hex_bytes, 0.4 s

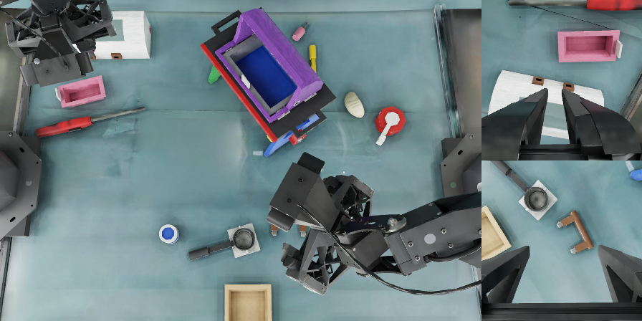R 88 618 68, -38 90 19, 50 2 87, 64. L -267 641 358, -1 100 1, -96 -1 -26, 12. Camera 783, 0 97 26, 100 0 0

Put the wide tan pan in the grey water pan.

87FA6380070696997C001800800800800800800CC2
